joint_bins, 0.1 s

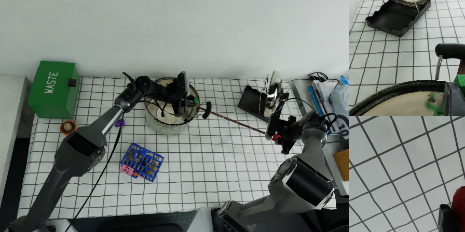R joints -43 96 -69 1 55 -110, 259 -545 135, 15 -15 -98, 89 -42 20, 30. L joints -36 145 -136 -61 53 83, 409 -210 169, 2 -89 -46, -99 4 -11, 20. Camera -1 12 864, 44 -19 -88, -10 -98 16

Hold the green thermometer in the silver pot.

128 128 128 128 128 128 0 128 128 128 128 128 128 0
